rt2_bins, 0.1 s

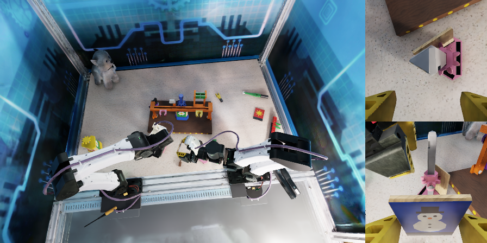R 133 6 118, 42 86 -27, 90 -44 2, 51. L 160 135 122, 46 1 -89, -43 -87 -24, 57. Camera -185 9 982, 46 -2 -89, -9 -100 -2

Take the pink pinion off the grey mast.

0 128 128 128 128 128 128 227 127 126 128 121 118 135 96
